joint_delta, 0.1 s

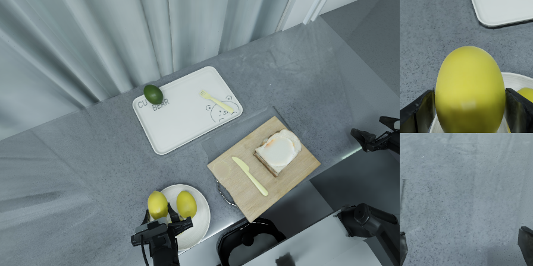R joints -47 51 -41 49 51 -65, 251 -380 153, 82 -5 -57, -6 -100 0, 99. L joints 8 60 -40 -27 27 34, 308 294 114, 77 -9 -64, -13 -99 -3, 54. Camera 251 194 763, 32 -15 -94, -44 -90 0

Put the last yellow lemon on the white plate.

R500500500500500500501 L509522552457492541493
